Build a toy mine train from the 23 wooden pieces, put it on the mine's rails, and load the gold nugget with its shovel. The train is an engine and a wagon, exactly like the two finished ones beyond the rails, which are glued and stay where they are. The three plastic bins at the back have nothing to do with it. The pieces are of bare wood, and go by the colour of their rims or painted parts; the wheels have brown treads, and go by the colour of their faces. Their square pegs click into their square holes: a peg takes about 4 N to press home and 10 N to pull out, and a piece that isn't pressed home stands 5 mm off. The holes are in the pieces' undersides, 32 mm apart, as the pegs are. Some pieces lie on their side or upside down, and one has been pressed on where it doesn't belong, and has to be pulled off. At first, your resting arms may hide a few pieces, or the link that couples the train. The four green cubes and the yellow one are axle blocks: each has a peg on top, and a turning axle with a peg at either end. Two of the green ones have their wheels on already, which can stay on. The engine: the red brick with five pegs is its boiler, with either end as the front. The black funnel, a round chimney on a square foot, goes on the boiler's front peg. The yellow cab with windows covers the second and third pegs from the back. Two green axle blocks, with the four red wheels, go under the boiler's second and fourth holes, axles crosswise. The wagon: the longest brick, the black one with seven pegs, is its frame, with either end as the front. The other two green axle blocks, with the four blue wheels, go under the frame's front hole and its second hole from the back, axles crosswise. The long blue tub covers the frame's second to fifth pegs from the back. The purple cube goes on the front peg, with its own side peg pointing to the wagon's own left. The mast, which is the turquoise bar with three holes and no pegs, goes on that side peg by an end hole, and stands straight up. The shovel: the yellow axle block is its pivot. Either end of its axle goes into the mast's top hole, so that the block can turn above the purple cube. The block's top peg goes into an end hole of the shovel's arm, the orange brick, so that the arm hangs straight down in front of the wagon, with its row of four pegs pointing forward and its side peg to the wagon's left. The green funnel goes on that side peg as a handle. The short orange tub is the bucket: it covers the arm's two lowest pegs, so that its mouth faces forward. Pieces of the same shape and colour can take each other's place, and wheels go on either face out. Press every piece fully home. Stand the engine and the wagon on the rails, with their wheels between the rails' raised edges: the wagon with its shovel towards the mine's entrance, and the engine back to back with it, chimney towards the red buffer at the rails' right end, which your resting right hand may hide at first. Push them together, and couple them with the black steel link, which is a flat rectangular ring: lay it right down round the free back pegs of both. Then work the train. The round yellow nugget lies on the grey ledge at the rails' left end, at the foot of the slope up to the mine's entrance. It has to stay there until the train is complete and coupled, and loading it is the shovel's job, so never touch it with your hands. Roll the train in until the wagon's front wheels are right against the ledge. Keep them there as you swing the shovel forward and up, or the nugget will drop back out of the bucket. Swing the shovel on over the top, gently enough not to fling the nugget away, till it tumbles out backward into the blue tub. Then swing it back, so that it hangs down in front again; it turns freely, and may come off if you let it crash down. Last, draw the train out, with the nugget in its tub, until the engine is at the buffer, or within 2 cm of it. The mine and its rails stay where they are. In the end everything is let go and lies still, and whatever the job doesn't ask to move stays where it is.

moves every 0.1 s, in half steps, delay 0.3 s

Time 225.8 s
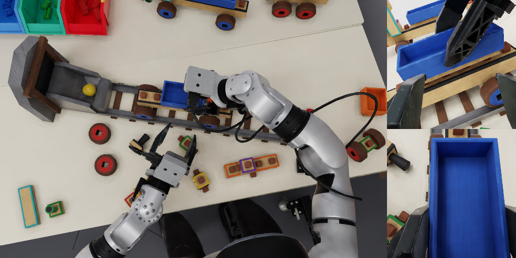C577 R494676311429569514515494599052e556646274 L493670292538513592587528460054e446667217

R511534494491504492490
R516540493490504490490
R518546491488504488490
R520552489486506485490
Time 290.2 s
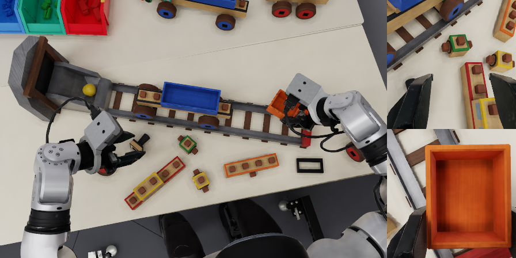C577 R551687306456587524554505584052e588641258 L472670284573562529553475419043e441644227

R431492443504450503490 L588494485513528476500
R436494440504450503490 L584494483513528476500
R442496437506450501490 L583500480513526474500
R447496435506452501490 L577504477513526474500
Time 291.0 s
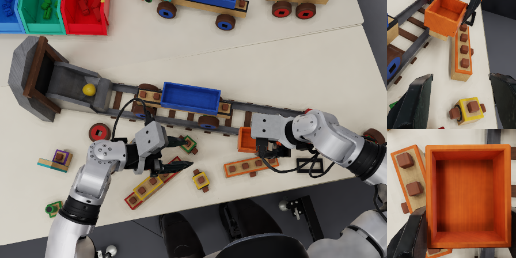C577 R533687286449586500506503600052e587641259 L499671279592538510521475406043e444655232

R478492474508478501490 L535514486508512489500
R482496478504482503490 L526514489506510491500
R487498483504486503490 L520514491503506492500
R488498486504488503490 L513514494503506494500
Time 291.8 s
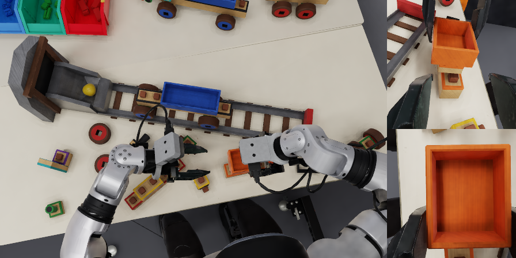C577 R528687276450586491484501599052e586643259 L507677276596529503509479403043e448662232

R493498495502494502490 L509506496
R494498499 L507500495
R494498501 L507498497
R494496501 L507496495
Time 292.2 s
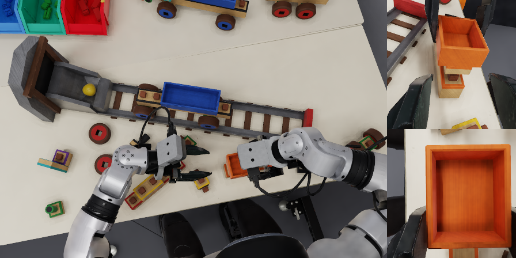C577 R527688274451586489480501598052e586643259 L508679275596528501507480402043e448664232

R496496501 L507496495
R496496501 L507496495
R498496502 L507496497
R498496502 L504498499
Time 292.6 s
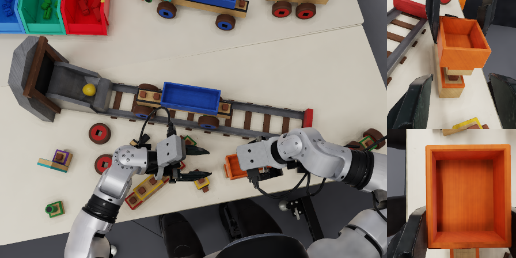C577 R527688274451586489479501598052e586643260 L508680275596527501507480402043e449664232

hold
hold
hold
hold
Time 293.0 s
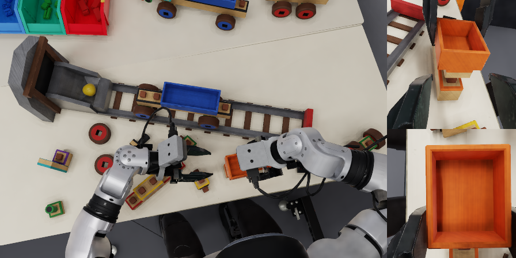C577 R527687274450586489479500598052e586643260 L509679275596527500506480402043e449664232

R500504500502500498490
R500508502
R500512500
R500514498
R502512498
R500508498
R500506498
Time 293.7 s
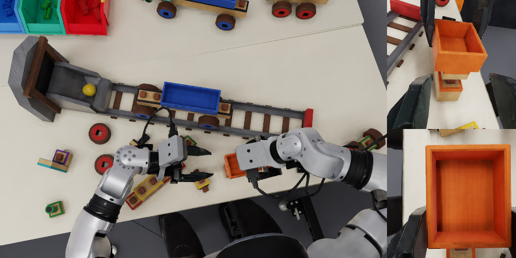C577 R526688275451586490479499598052e586643260 L509679275596526500506480402043e449664232

R501506496
R503506496
R503504496
R500504498
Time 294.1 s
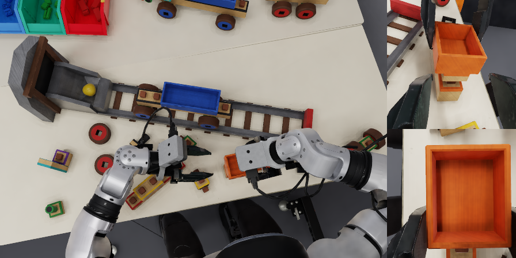C577 R526689274451586490478499598052e586644260 L509679275596526500506480402043e449664232

hold
hold
hold
hold
R502502500502498498490
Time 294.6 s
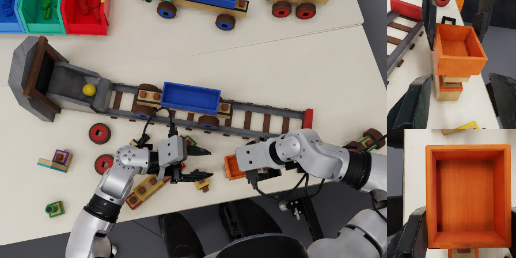C577 R527689274451586489478499598052e586644260 L509679275596526500506480402043e449664232

R502504500
R502504500
R500504500
R500506500
R500506500
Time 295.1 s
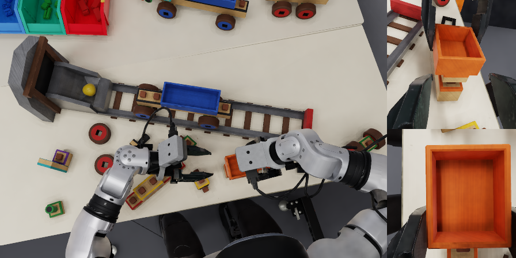C577 R527690274452587490478499598052e586644260 L509679275596526500506480402043e449664232

R500504500
hold
hold
hold
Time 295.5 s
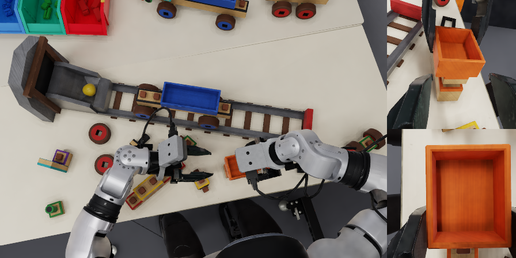C577 R527690274451587490477498597052e586644260 L509679275596526500506480402043e449664232

hold
R502508498
R505516497496502499490
R507520495496502497490
R509520496495504495490
R511524494495504493490
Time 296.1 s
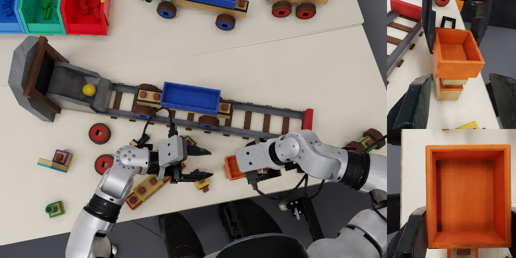C577 R527691274452587490477499597052e586645260 L509679275596526500506480402043e449664232

R514526492493504493490
R512522492493504493490
R511518494495504495490
R511516494495504495490
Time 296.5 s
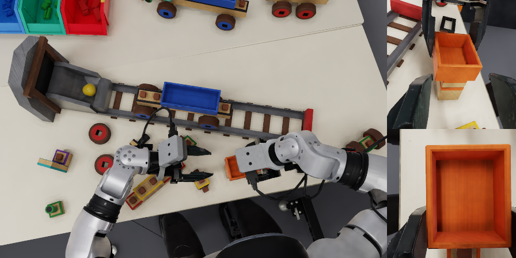C577 R527693274452587489478499597052e586646259 L509679275596526500506480402043e449664232

R509516494495504495490
R509516494495504495490
R502508498498502498490
R495498503504498503490
R496498501
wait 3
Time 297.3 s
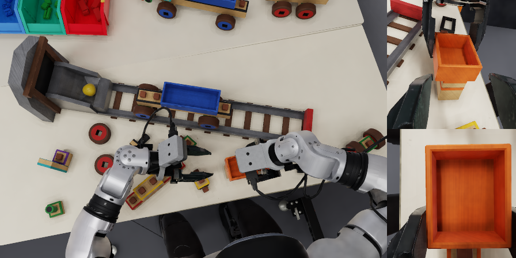C577 R527693274452587489477500597052e586646259 L509679275596526500506480402043e449664232

R500494502
R500484502
R500470502
R498456502
R476450486500496502490 L484482509500492502500
R459448470498492502490 L468464519501484504500
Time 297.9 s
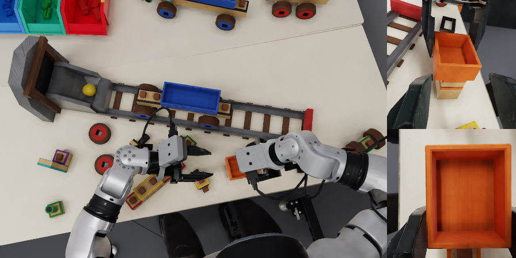C577 R528692275452587490478499598052e586645260 L509679275596526500506480402043e449664232

R445450457498488500490 L453452526501476504500
R443454455498488500490 L450450530501474504500
R445460455498488498490 L448452529502474502500
R445466455498488498490 L448462529502474502500
